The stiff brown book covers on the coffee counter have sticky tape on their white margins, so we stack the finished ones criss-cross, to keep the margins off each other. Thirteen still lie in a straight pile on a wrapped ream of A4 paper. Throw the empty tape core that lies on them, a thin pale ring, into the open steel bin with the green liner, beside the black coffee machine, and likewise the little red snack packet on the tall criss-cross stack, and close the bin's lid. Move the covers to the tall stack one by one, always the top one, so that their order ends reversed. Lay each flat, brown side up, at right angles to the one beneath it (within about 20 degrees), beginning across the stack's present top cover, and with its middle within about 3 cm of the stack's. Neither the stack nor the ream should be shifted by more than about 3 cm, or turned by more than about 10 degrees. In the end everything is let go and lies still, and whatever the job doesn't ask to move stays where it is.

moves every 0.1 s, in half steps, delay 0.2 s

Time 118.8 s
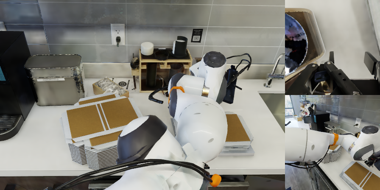C538 R571671461517586549473551419056e510603323

R498540491495496504500
R498540491495496504500
R496536493497496505500
R496524495
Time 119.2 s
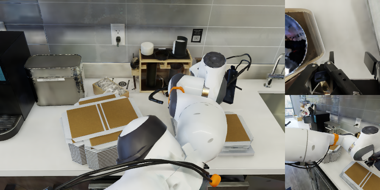C538 R571672461517586548474551418056e510604324

R496510498
hold
R497494500
R497494500
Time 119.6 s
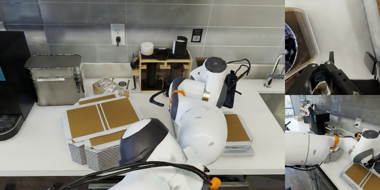C538 R571677461515587548474550417056e511606324

R497496497
R497498497
R499498496
R499498496
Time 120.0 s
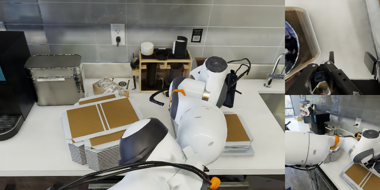C538 R571676461514587548474550418056e510606324

R499498496
R497498497
R497498497
R498496488
R499496480
R500498469
R500500459
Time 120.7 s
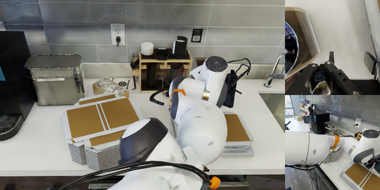C538 R571676461514587548474550417056e511605324

R497502453
R495502450
R493504451
R490504451
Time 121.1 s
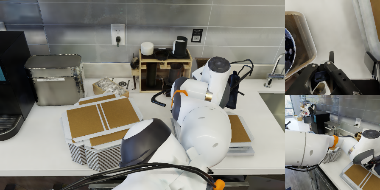C538 R572675457514587547474549417056e512603321

R490506451
R490506451
R489504462
R488502473
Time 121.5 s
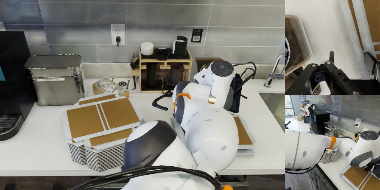C538 R573675451514587547474549417056e513599316

R489488483
R488474492
R490456469504500499500
R491444442504498499500
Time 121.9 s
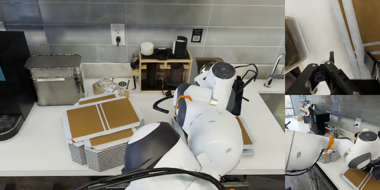C538 R573675448514587547474549416056e514597312

R493460391509488498500
R493484350513478497500
R489506324517470496500
R483520314519466497500e512466308
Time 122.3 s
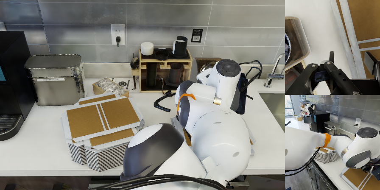C538 R573668441513586549477550417056e515592304

R476520317522464498500e504486304
R471514327523464496500
R469518359525466495500
R471524389526470497500
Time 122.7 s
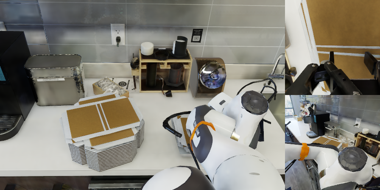C538 R575672412505584555490555417056e517588279

R474532449523480496500
R479536499520488499500
R485518528516494497500
R492502535512496495500
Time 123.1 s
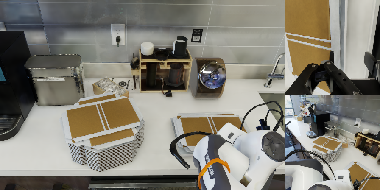C538 R573679392497580559501559420056e517592259

R503490529509498492500
R511486519508500491500
R517484514508502491500
R516486513506502492500
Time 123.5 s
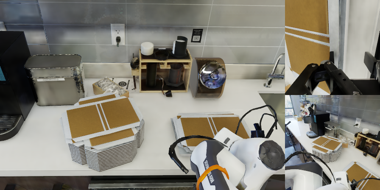C538 R569682395493578562502562422056e519596258

R512490511505502493500
R506494508
R504498505
hold
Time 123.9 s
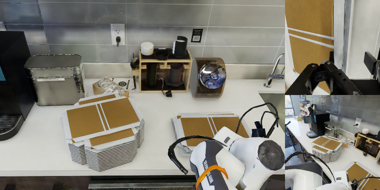C538 R571681396496577564504564423056e519596258

hold
hold
hold
hold
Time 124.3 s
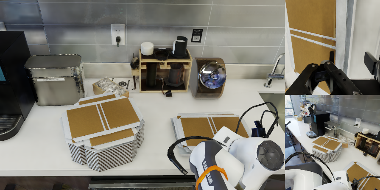C538 R571680396497577564504564424056e519596258

hold
hold
R502484483
R503470466
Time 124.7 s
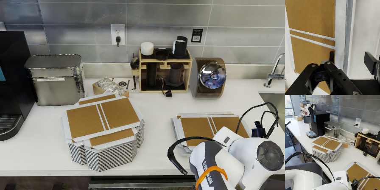C538 R571681396497577564504564424056e519597258

R501434463
R496404464
R488402507494502502500
R481412549490508503500
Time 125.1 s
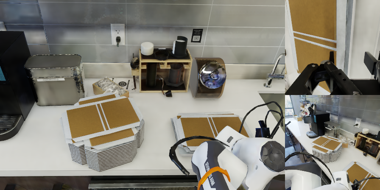C538 R573676395498576565503565424056e518596257

R477448610484516506500
R483474655478522505500
R493490683477526504500
R505494694477530501500
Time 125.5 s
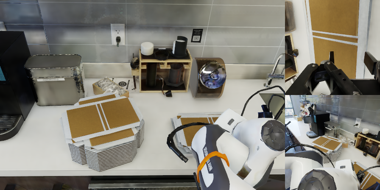C538 R572665403500576565498565424056e517591262

R516490692479532499500
R523490684480532498500
R526496663479530499500
R526506647482528500500e453556682
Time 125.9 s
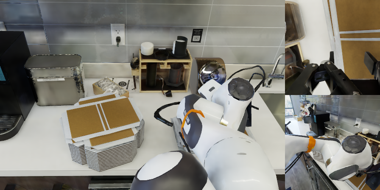C538 R568665433506581558487558419056e516589292

R526530598486522501500
R523556559491516505500
R524574519494510508500
R523580494495506509500
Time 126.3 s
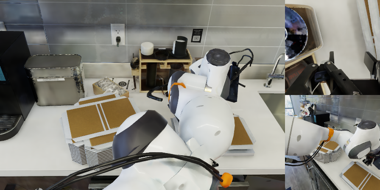C538 R569664455516585550479553418056e510593316

R520568486496502508500
R511554488497500505500
R505536493
R502524496
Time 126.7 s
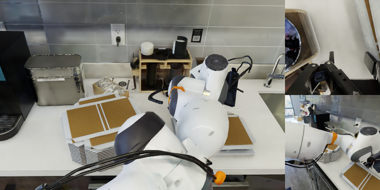C538 R571672457516586548475551418056e510598321

R502518496
R503518495
R502520493
R502520493
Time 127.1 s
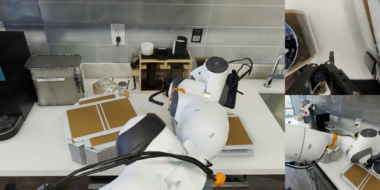C538 R571674457516586548474551418056e510599321

R502518493
R502512496
R500506497
hold
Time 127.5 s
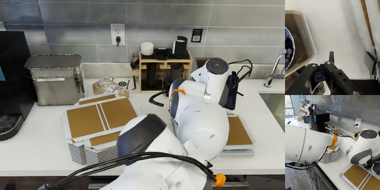C538 R571676456515587548475550417056e510600321

hold
hold
hold
R498500491
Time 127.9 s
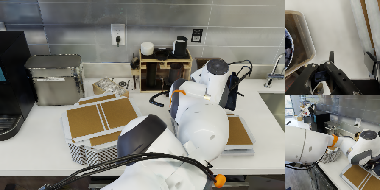C538 R572676456515587548475550417056e511600321

R499500483
R501500473
R499500464
R494500458
R490500454
R489500449
R487500446
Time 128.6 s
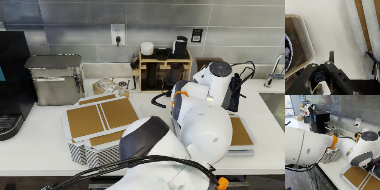C538 R574676454515586548475550417056e511600319

R486500455
R483498464
R483482473
R482468478
